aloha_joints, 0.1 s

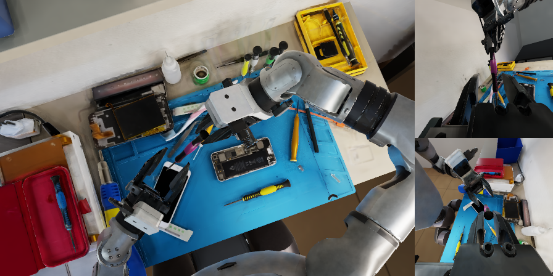R joints -85 -74 72 -7 67 16 60, 246 -39 207, -14 80 -58, 99 16 -3, 15. L joints 7 30 -16 -26 -8 -16 -27, 228 20 167, 56 -82 14, -74 -57 -36, 40. Camera 131 -5 867, 16 -6 -99, -32 -95 0
[0.118, 0.526, -0.281, -0.462, -0.143, -0.281, -0.477, 0.49, -1.478, -1.290, 1.250, -0.130, 1.176, 0.273, 1.041, 0.19]

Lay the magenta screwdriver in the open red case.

[0.117, 0.523, -0.294, -0.467, -0.148, -0.283, -0.482, 0.50, -1.479, -1.288, 1.244, -0.129, 1.179, 0.273, 1.045, 0.00]
